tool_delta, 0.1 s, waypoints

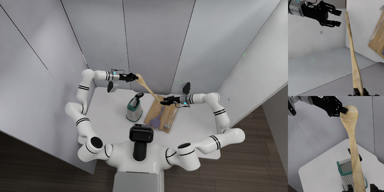R 150 910 552, -71 63 31, 57 26 78, 38. L -39 840 691, 85 44 28, -48 87 7, 7. Camera 1324, 1 84 55, 100 -2 0

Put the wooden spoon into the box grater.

R482512501490500508496 L495508474493500510493
